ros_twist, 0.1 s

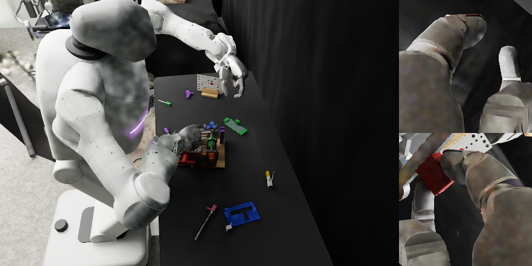R 317 16 164, 6 69 -72, -100 2 -6, 16, tips -43 -82 195, -42 -106 196, -24 -78 97, -5 -82 91, 16 -87 80. L 493 65 305, -27 -63 -73, 92 -38 -1, 22, tips -44 79 195, -43 107 194, -25 77 99, -5 79 94, 14 83 85. Camera 259 -829 1058, 8 68 -73, 99 -12 0

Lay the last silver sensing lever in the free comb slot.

right_twist: {linear: {x: -0.022, y: 0.009, z: -0.016}, angular: {x: 0.07, y: 0.18, z: -0.16}}
right_gripper: {position: 0.000}
right_thumb: {thumb_x: 0.000, thumb_y: 0.000, thumb_z: 0.000}
right_index: {index_x: 0.000, index_y: 0.000, index_z: 0.000}
right_middle: {middle_x: 0.000, middle_y: 0.000, middle_z: 0.000}
right_ring: {ring_x: 0.000, ring_y: 0.000, ring_z: 0.000}
right_little: {little_x: 0.000, little_y: 0.000, little_z: 0.000}
left_twist: {linear: {x: 0.000, y: 0.000, z: 0.000}, angular: {x: 0.00, y: 0.00, z: 0.00}}
left_gripper: {position: 0.024}
left_thumb: {thumb_x: 0.000, thumb_y: 0.000, thumb_z: 0.000}
left_index: {index_x: 0.000, index_y: 0.000, index_z: 0.000}
left_middle: {middle_x: 0.000, middle_y: 0.000, middle_z: 0.000}
left_ring: {ring_x: 0.000, ring_y: 0.000, ring_z: 0.000}
left_little: {little_x: 0.000, little_y: 0.000, little_z: 0.000}
